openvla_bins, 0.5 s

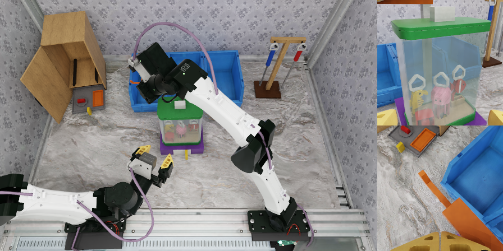R -136 -119 826, -51 -2 86, 67 -64 38, 0. L -92 84 801, 43 -79 44, 90 37 -21, 64. Camera 943, 0 -49 -87

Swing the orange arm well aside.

127 143 91 136 102 111 109 128 128 128 128 128 128 174
